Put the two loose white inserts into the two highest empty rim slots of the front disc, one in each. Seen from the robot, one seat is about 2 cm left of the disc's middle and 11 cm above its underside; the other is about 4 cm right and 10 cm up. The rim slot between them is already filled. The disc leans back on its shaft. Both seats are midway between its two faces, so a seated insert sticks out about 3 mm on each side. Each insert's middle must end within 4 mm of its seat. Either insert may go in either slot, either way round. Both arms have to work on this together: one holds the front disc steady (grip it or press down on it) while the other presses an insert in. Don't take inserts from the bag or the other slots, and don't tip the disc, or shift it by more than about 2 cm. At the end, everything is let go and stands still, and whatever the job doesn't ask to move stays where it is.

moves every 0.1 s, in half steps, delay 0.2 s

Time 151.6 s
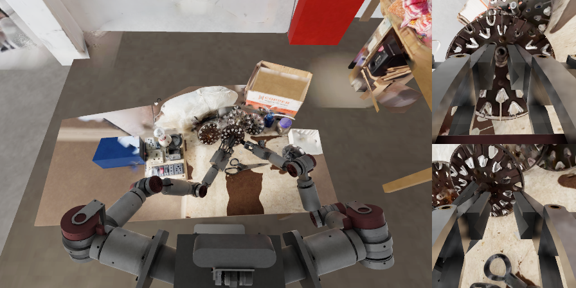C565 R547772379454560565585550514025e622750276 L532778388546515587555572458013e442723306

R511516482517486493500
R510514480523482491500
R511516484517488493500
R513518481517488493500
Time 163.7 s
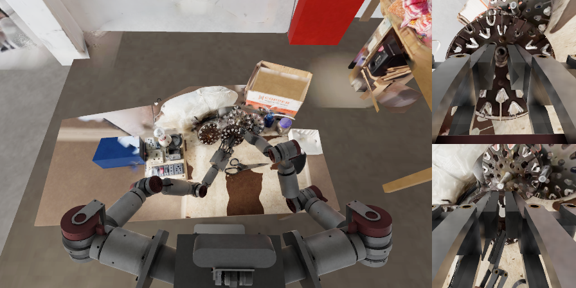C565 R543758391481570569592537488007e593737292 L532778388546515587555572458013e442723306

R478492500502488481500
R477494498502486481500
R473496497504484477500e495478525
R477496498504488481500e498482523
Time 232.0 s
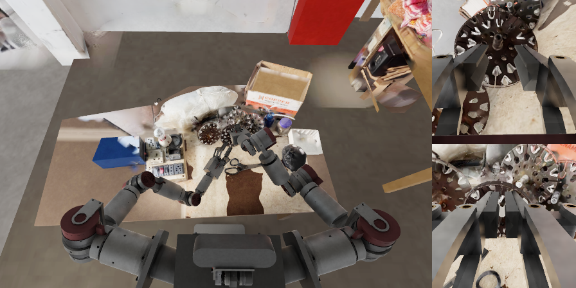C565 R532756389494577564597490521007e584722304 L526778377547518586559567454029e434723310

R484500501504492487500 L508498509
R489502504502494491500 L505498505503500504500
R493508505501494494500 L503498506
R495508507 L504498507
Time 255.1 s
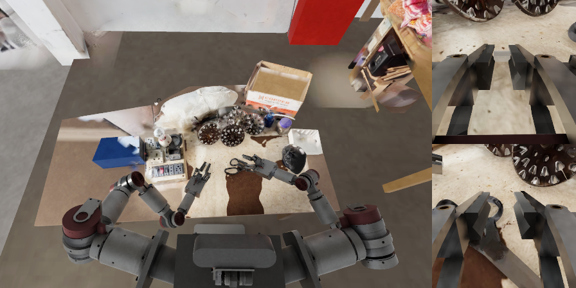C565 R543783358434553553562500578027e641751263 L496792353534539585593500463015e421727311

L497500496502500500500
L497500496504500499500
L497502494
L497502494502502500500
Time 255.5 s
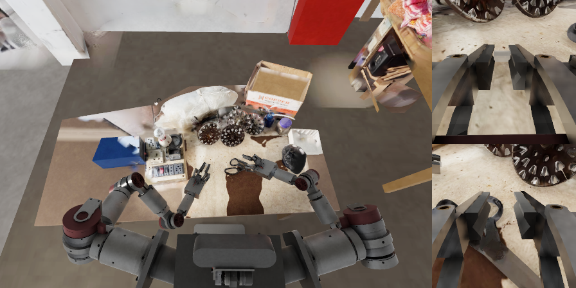C565 R543783358434553553562500578027e641751263 L495792353534538586593500463015e421728310

L497500496504502497500
L497500496
L497500496
L497500496502500500500
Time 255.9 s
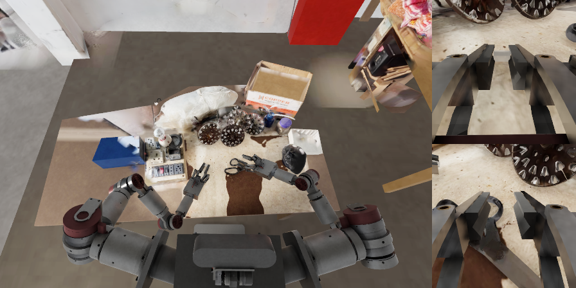C565 R543783358434553553562500578027e641751263 L495792352535535587593499463015e420729309

L498502498
hold
hold
hold
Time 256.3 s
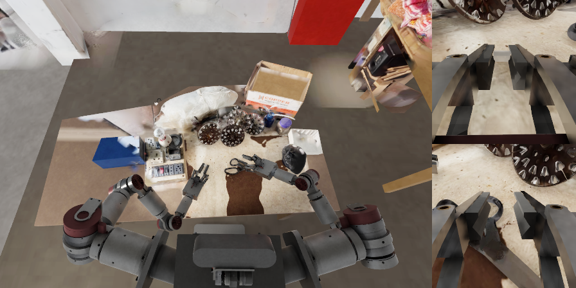C565 R543783358434553553562500578027e641751263 L494792352535534587593500463015e420730309

L502502500
hold
L500504500
L500504500
L502504500
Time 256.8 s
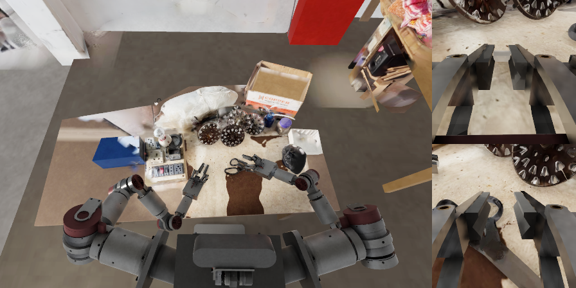C565 R543783358434553553562500578027e641751263 L494792352535534587593500463015e420730309

L502506500500502500500
L500506500
L500504500
L500502500500500500507
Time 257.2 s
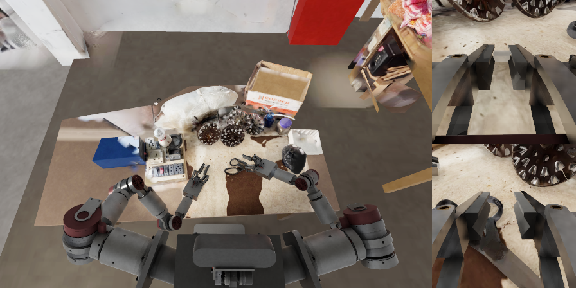C565 R543783358434553553562500578027e641751263 L494793351536534587593500462015e420730309

L500502500500500500507
L500500500500500500505
hold
hold
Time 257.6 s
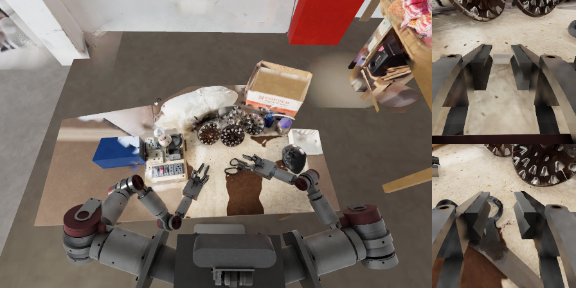C565 R543783358434553553562500578027e641751263 L494793352536534587593500462021e420730308

hold
L500500500500500500509
L500500500500500500509
L500500500500500500506
hold
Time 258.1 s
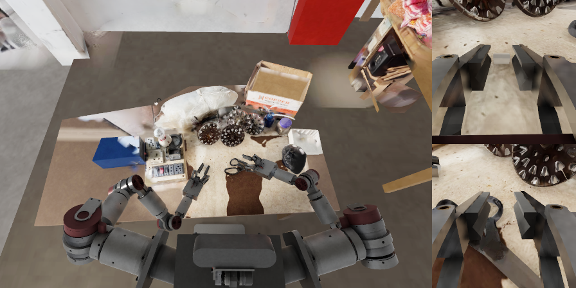C565 R543783358434553553562500578027e641751263 L494793352536534587593500462026e420730309

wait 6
L499490496496500501500
L499478494494500501500
L498480498
L498492502485500505500
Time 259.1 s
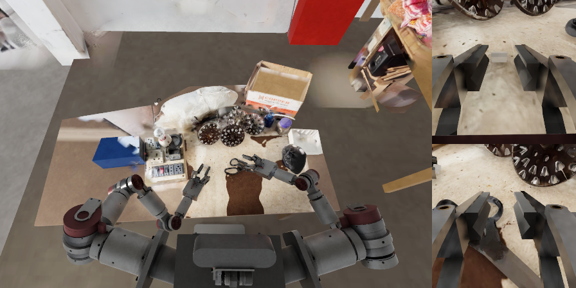C565 R543783358434553553562500578027e641751263 L494793350536536586592499462029e419729309

L500496502472500512500
L501492506468498512500
L502494508466498513500
L502496508466500513500
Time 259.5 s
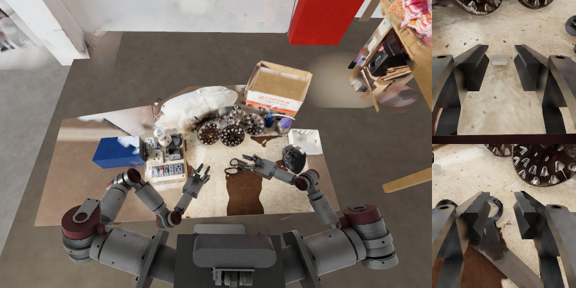C565 R543783358434553553562500578027e641751263 L494791350533552579592500462029e417722316

L500496508466500513500
L502496508466498513500
L504494507466498513500
L504494507468500512500
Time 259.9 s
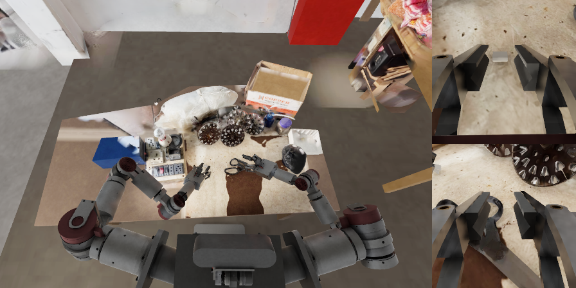C565 R543783358434553553562500578027e641751263 L494792350527572564592499461029e416711322

L504494507470498512500
L503496506481498506500
L505494505481498506500
L500500502472500512500
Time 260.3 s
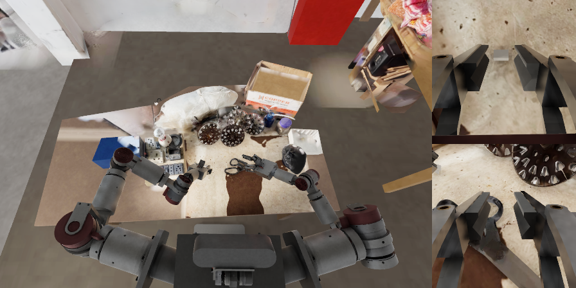C565 R543783358434553553562500578027e641751263 L494791351520586547592499462029e417700327

L505494505479498508500
L507494503479498506500
L502498502473500509500
L505496503479496506500
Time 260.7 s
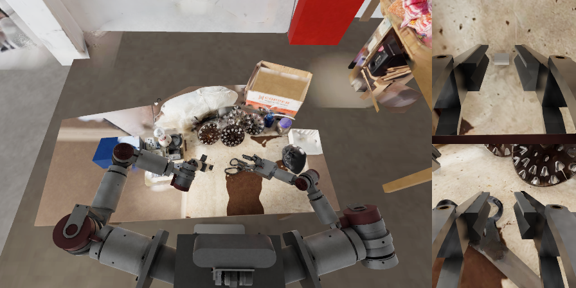C565 R543783358434553553562500578027e641751263 L494792351513595529592500461029e421692328

L506498499479498508500
L504500499474500511500
L506498499479498508500
L506498497481496506500
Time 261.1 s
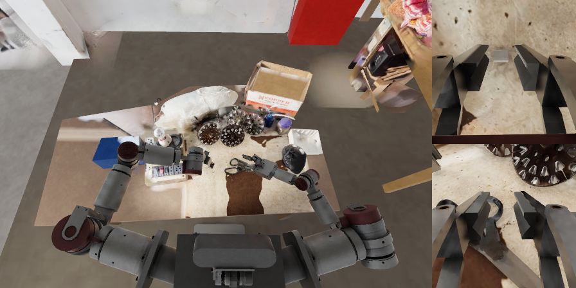C565 R543783358434553553562500578027e641751263 L494792352506599512592499461029e429689327

L504500497479498508500
L506500497487498505500
L507500493
hold
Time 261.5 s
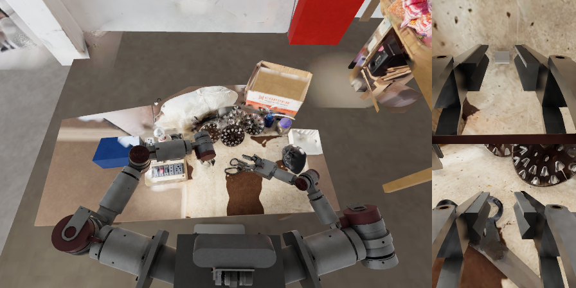C565 R543783358434553553562500578027e641751263 L495791353501600501593499462029e437689324

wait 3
L500504500
L498506500
L498508500498500502500
L500508500e515504493
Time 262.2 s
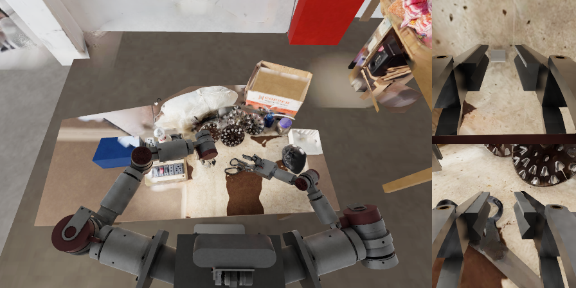C565 R543783358434553553562500578027e641751263 L495791352501600500593499462029e439690323

L502508498
L498506500
L498504500
L498504500500500502500
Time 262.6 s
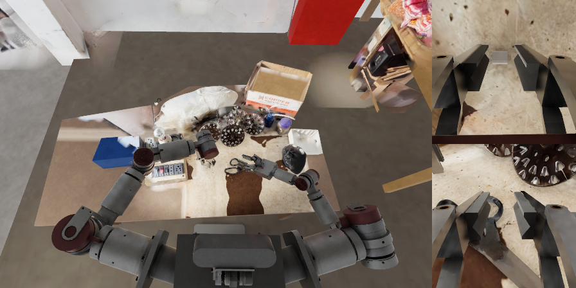C565 R543783358434553553562500578027e641751263 L495793352500600499593499463029e441691323

L500504500
L500506500
L500506500
L498504500498500502500
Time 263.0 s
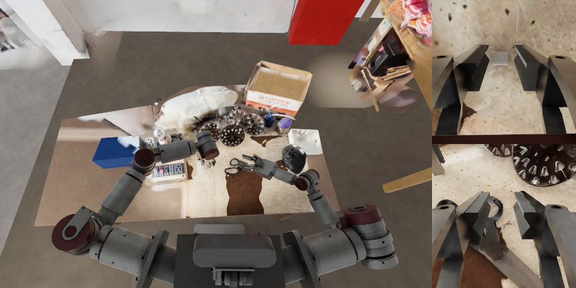C565 R543783358434553553562500578027e641751263 L495794352500600499593500462029e442691322

L498504500
L502506498
L500506498
L498504500
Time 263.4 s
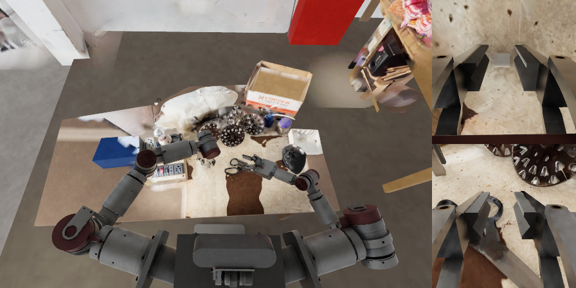C565 R543783358434553553562500578027e641751263 L494795353499600499593501463029e443692321

L498504500
L500502500498500500495
L500502500498500500495e509498496
L502500498500500500492
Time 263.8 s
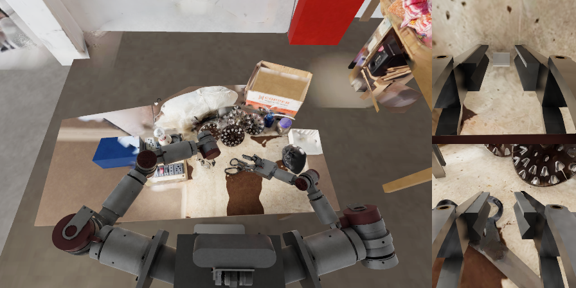C565 R543783358434553553562500578027e641751263 L494796353499600498593501462029e443692321

L500500500500500500495
hold
hold
hold
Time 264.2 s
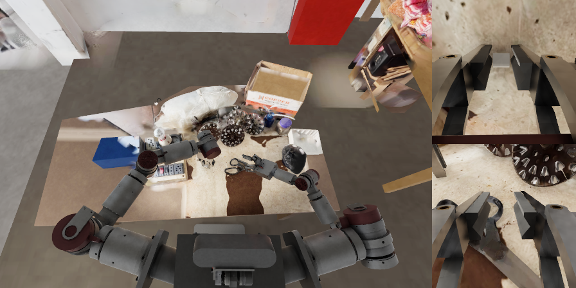C565 R543783358434553553562500578027e641751263 L494796353498600498593501463021e444692321

hold
L500500500500500500495
L500500500500500500495
L500500500500500500494
hold
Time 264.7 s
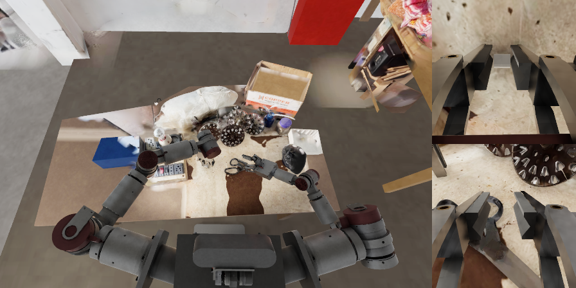C565 R543783358434553553562500578027e641751263 L494796353499600498593500463019e444692320

hold
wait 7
L500492498506500499500
L499486494511500496500
L496486501519502492500
